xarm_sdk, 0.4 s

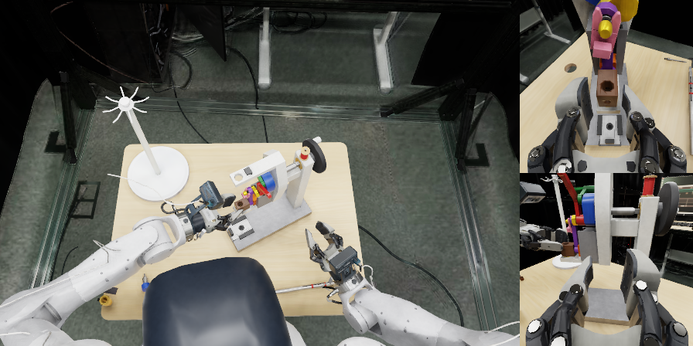R 351 -209 261, 80 53 28, 56 -83 0, 33. L 429 -10 224, 47 -85 -25, -88 -48 -1, 35. Camera 17 -44 1255, 44 -3 -90, -1 -100 2
right.set_servo_cartesian([351.0, -209.2, 261.4, 0.1, -73.5, -146.3])
right.set_gripper_position(220)
left.set_servo_cartesian([429.2, -10.5, 224.5, -178.2, -75.8, -62.8])
left.set_gripper_position(233)

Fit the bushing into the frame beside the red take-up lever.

right.set_servo_cartesian([351.0, -209.1, 261.5, 0.0, -73.5, -146.2])
right.set_gripper_position(222)
left.set_servo_cartesian([419.4, 6.8, 229.3, -178.3, -75.6, -62.8])
left.set_gripper_position(235)
